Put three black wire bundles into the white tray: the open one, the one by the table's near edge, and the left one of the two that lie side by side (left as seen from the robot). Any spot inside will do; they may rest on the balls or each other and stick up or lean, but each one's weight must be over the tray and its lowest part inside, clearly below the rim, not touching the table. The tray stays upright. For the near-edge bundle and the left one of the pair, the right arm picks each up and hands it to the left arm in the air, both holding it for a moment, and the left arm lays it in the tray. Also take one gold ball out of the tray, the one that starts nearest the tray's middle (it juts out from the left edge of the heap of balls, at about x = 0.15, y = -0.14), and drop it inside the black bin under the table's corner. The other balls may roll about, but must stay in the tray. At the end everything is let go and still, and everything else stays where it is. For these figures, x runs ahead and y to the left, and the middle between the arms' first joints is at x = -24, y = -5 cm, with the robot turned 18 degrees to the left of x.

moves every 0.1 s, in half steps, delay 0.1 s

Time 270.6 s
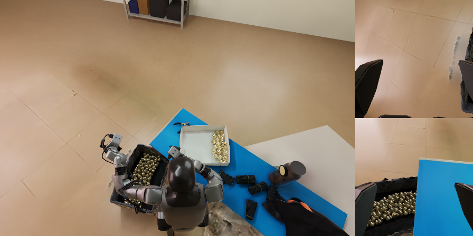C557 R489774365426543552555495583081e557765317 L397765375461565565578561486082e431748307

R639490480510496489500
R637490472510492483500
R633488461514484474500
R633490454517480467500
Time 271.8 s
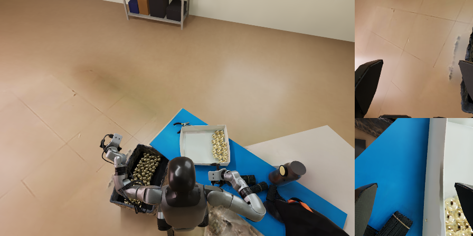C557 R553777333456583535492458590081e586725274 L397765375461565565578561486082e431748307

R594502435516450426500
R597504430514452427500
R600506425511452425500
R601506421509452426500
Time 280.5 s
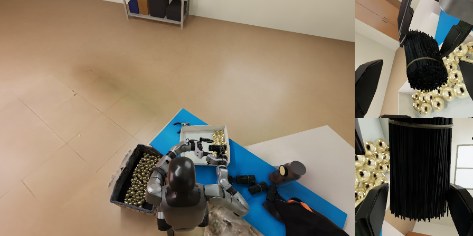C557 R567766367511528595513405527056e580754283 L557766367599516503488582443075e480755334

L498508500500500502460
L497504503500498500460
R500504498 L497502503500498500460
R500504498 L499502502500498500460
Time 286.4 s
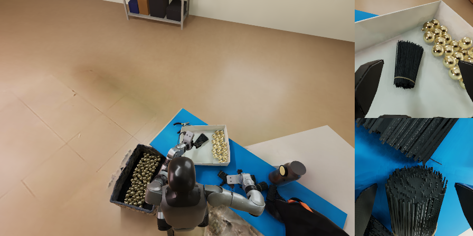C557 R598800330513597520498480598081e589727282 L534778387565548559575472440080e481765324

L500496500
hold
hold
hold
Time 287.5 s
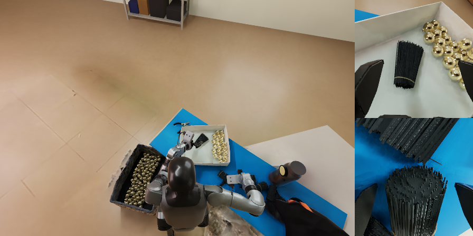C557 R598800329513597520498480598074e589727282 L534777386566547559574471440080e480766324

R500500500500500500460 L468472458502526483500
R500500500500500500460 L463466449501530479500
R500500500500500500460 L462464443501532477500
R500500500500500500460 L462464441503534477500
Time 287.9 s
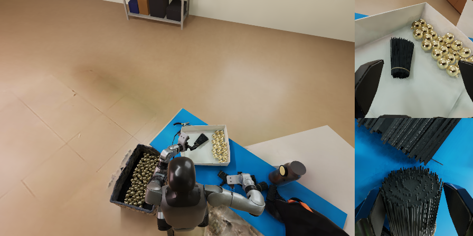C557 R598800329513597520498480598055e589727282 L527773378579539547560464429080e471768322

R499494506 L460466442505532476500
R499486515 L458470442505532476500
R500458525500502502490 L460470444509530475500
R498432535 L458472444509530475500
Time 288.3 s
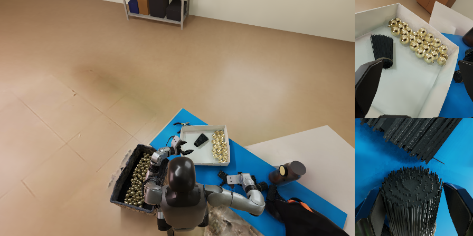C557 R599799329513597518498482598055e589727282 L520769369590528533542459419080e462769318

R486394538509520522490 L458472444511530475500
R473370541516538541490 L455474447511530475500
R452370550520546557490 L463478455510524479500
R437384556519542563490 L467484467506518482500
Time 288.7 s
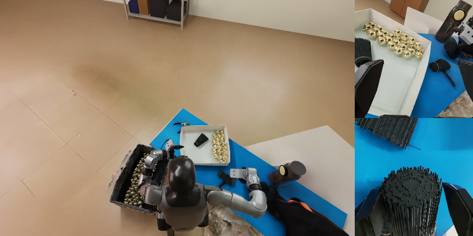C557 R598783332502598518517482597055e588722280 L514765359598513516520459411080e454769313

R426414550514538567490 L480492484504508489500
R422434545510536568490 L487498497
R421450541506532568490 L492500502
R420456544504530569490 L492502502
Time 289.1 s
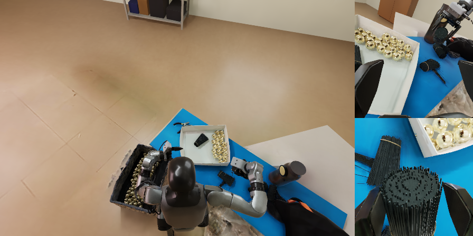C557 R586768341466590529548490587055e588724280 L511763356599507510512461409080e452769310

R419464542502528571490 L492502502
R420468537502528571490 L494502501
R424470536502526569490 L496502501
R424468536502526571490
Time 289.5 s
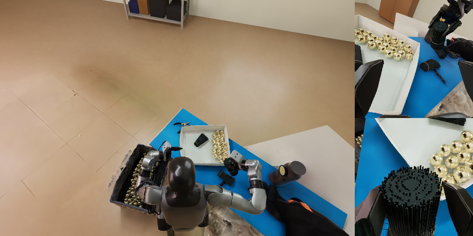C557 R575764347441572537561509579055e589727283 L511763356599507511512460409080e452769310

R424468536502526571490
R424468536502526571490
R422466535502524571490
R422466535502524571490
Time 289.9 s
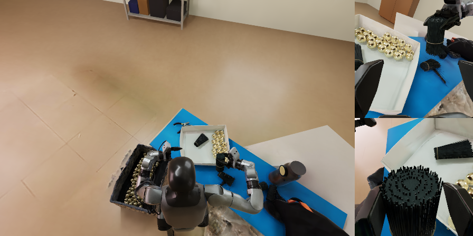C557 R564761353425543550565534568055e588734284 L510763356599507511513460409080e452769310

R422464535502524569490
R420462535502522569490
R418460536502522569490
R417458538504522571490
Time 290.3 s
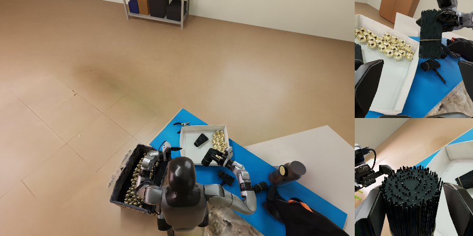C557 R549758360424507565554562557055e584748284 L510763356599507511513460409080e452769310

R427460531505518558490
R440466524504514544490
R463476511504506524490
R480478503505500513490
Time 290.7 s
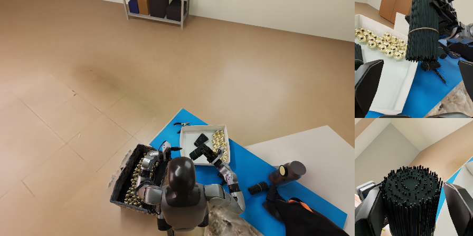C557 R539756365433486573541575552055e577759285 L510763356599507511513460409080e452769310

R492482500505498505490
R492480500505498505490
R494480499505498505490
R493480497505498505490
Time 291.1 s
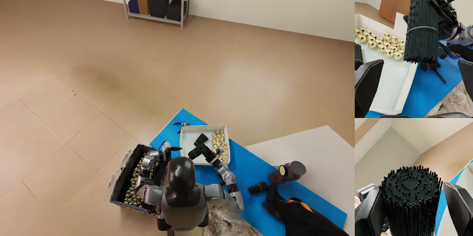C557 R539756365433486573541575552055e576760286 L510763356599507511513460409080e452769310

R493484497505498505490
R496490499
R498494499
hold
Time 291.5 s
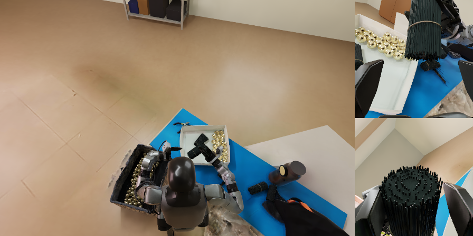C557 R538754365433483572539575554055e576760286 L510763356599507511513460409080e452769310

hold
hold
hold
L529498499493506497500
L557496499487512497500
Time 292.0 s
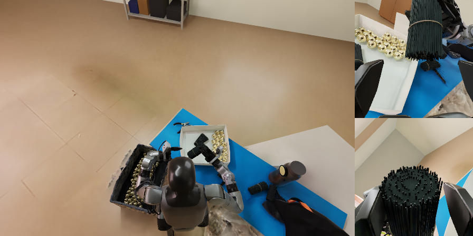C557 R538754365433483572539575554055e576760286 L511763356599506510512459409080e453770311

L578498498487512497500
L580504498490508500500
L563506497494504501500
L545508500
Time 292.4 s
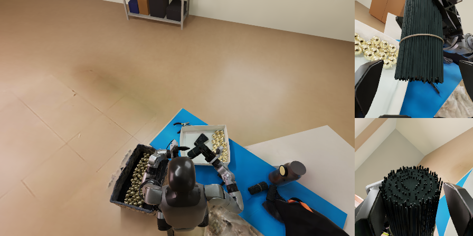C557 R538754365433483572539575554055e576760286 L524761356600503504505453412080e459770315

L525508500499500504460
L515504501501500504460
L506502501501502504460
L507500494502504501460
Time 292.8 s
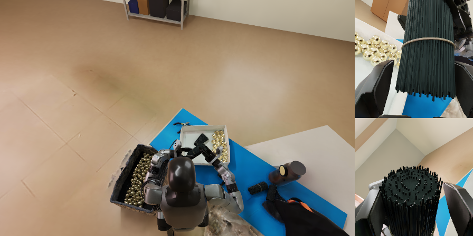C557 R538753364433482572539575554055e576760286 L526763357600505506508453412057e462771316

L507500494502504501460
L507500494502504500460
L505500495
L503500495
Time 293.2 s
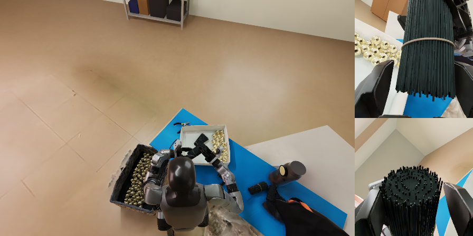C557 R538753365433483572539575554055e576760286 L527763357600505506507454412057e462770316

L503500495
L503500495
L503500495
L503500495
L501498498
L501498498
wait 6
R498500500
R498500500500500500528
R500500500500500500528
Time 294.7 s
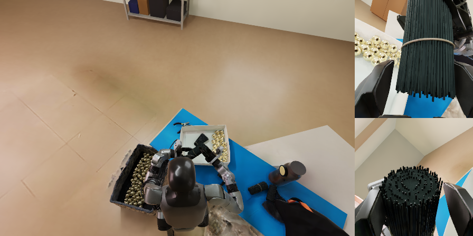C557 R538753365433482572539574554060e576760286 L527763356600505503505453412057e462770316

R500502500498500500522 L499498504
R502508500 L492498518504490501490
R527514473 L493498514502492501490
R551520445 L494498510
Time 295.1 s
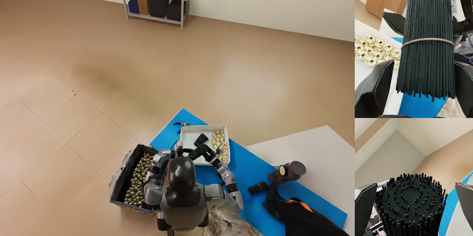C557 R538753364433482572539574555081e577759285 L528763355600505502504453412057e462770317

R573528427499494480500 L499510515506500515490
R579530426505486460500 L503522522512506532490
R573542442505482441500 L505538532518512549490
R565544454503482436500 L506550536518516559490
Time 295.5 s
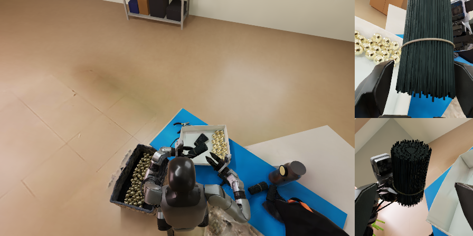C557 R552760350426496568548567556081e580749275 L528764359598519501508461408057e462766323

R561546461502480430500 L505556538519514563490
R561548463501482428500 L503560538518512566490
R562548465501482428500 L499564539518510566490
R564548465502482430500 L496564542520508567490
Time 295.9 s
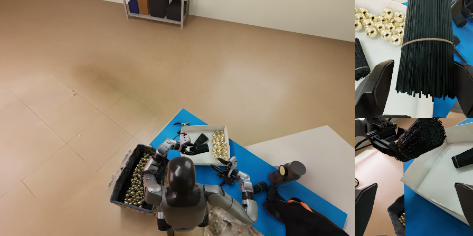C557 R561767344423527558563544564081e584740273 L529771366585553496510477403057e465755333

R566550464500480428500 L492574537522500567490
R567552462500480428500 L491580533522494567490
R571558461500478428500 L488590527522488557490
R573564460498478429500 L484592526522484548490
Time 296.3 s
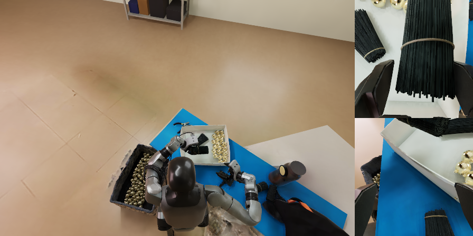C557 R569774338432554549567520571081e584735271 L530782369563577501513490401057e471749337

R564566465495480442500 L484574520515488529490
R552566469493484454500 L484554518510492516490
R534544480494492475500 L489526515506496507490
R522522489497498486500 L493510514505496505490
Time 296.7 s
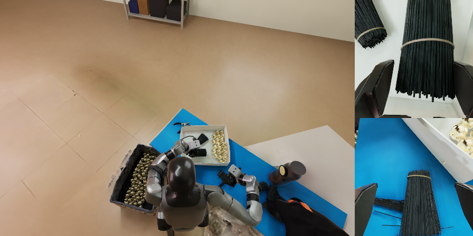C557 R577783333446574541562502579081e584734271 L529794370551586508518498402057e475752336

R513506495497502495500 L491506512505496505514
R512502497 L491504512505496505513
R509502496 L492502510505498505511
R509502496 L492502510503498505500
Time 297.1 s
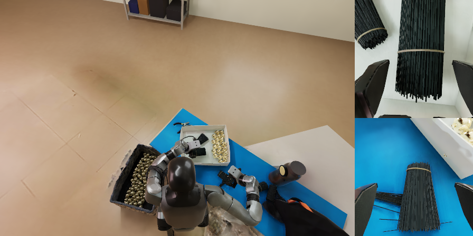C557 R578785332448576540561501579081e584734271 L529795371551586509519499402068e476752336

R510502498 L492502508
R506500501 L493500506
R504500499
hold
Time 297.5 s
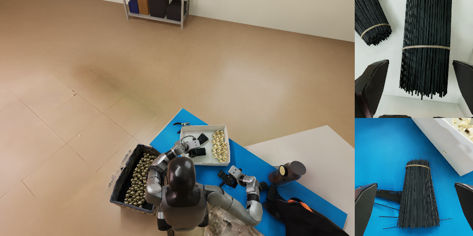C557 R579785332449576540562501579081e584734271 L528795371549587510520500402069e476752336

hold
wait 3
R503534503500500500491 L496482501
R506568507501500498491 L492462500
R494584510500500500495 L485438495501500494513
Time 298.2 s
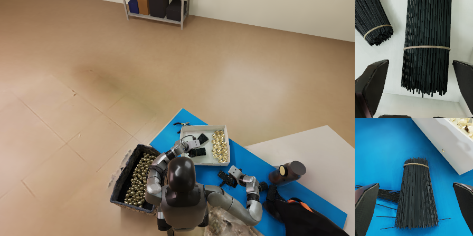C557 R579789334450576541562498578073e584737273 L527792372548587511519502402069e474751337

R481584508 L480422492499498488513
R477562507 L481424490498500484507
R478544503 L488434491500500484500
R487524497 L494462491499500488500
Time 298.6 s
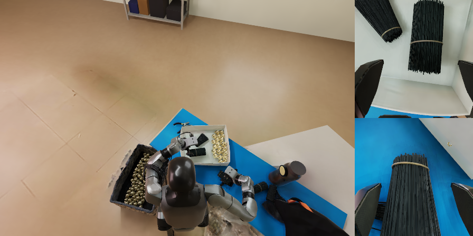C557 R577800336450576541562499578073e584744276 L523780372553584513520503402080e470748338

R493512496 L499480494498500492500
R496504499 L501496496
R494504499
R494504499
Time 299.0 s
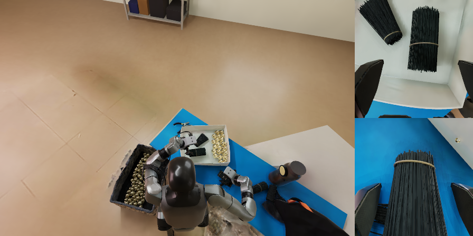C557 R576801336450577540562499578073e583745277 L523778371555583513520503402080e468747338

R494502499
hold
hold
hold
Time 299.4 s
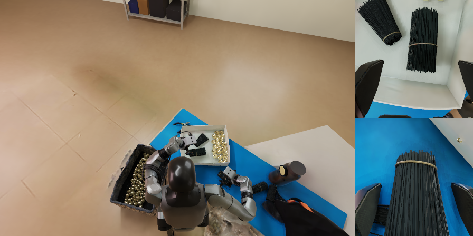C557 R576801336450577540562500578073e583745277 L523778371556582513520501402080e468748338

hold
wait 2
R500500500500500500460 L478494509500492492500
R500500500500500500460 L457490518501486485500
R500500500500500500460 L439480527503480477500
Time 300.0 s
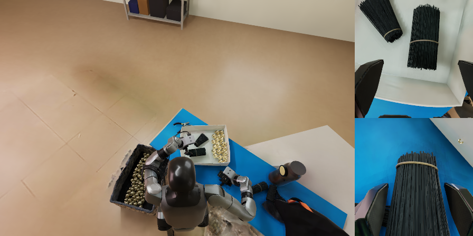C557 R576801336450577540562500578049e583745277 L518778372558580514525499403080e464749336

R500500500500500500460 L433472530505476470500
R500500500500500500460 L426470534505474468500
R500500500500500500460 L426468534506474466500
R500472500 L424466536506474466500
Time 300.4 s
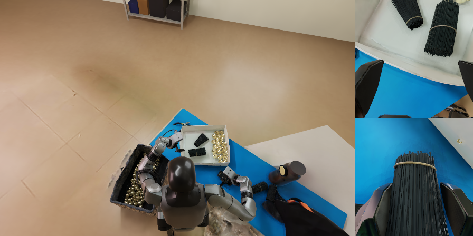C557 R576801336450577540562500578049e583744276 L506776377566571524539495408080e455753331

R500442500 L424466536507474468500
R498390511503510505490 L438470533506478474500
R495356524508518508490 L450478524503482479500
R471374570515530511490 L474486512501492487500
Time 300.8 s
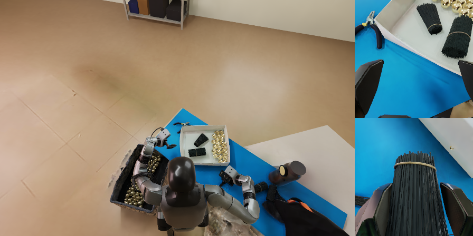C557 R576791334451578540565502576049e585739275 L494772383573558536552489415080e449756326

R451406614521538510490 L489492505501496494500
R437450636519546510490
R438484630512548509490
R437508624506548509490
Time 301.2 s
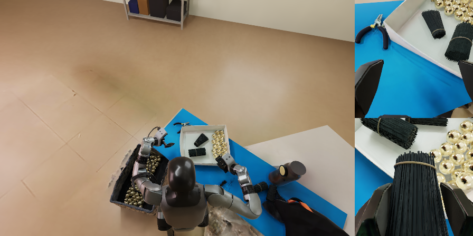C557 R568775354458568561581496559049e587737281 L491771384574555539554487417080e448756325

R440520619502548508490
R442524619501550506490
R443528616501550506490
R448540611500554502490
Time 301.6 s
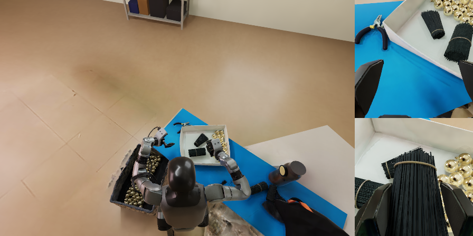C557 R554775381476559577596500530049e580751306 L491771384574555539553487417080e448756325

R458546609500560500490
R479564577499556494490
R499572549498552492490
R510558526502532491490
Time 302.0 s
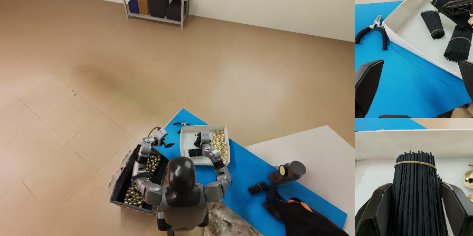C557 R546785393498561579600502500049e565760319 L491771384574555539553487417080e448756325

R504538518505512495490
R502514510505502495490
R495494512508500498490
R491494506503496497514
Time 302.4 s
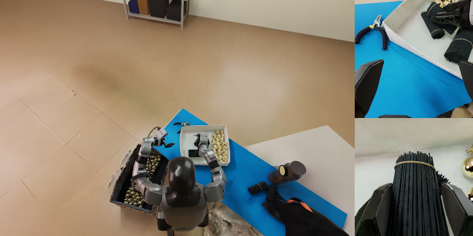C557 R548792395509561579599500489049e560763320 L491771384574555539553487417080e448756325

R491494504502496500514
R489494505502496500512
R491490506
R491488506
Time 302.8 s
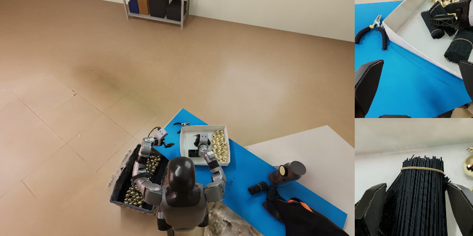C557 R548793395509561579599499490062e560763320 L491771384574555539553487416080e448756325

R493490506
R495492503
R497494503
R497496503
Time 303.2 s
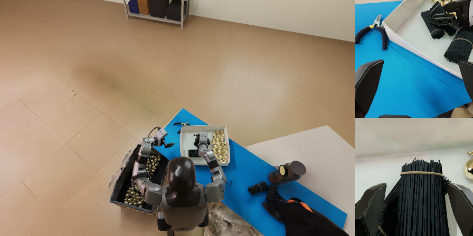C557 R547792395508560579600499490062e560763320 L491771384574555539553487416080e448756325

hold
hold
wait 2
R499478488
R499452478
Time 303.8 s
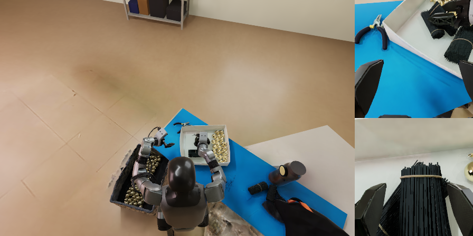C557 R547791395508560580600498491062e560763319 L491771384574555539553487416080e448756325

R493420446506500501520
R496404421512502499520
R494412421514500499510
R495424435514500499500
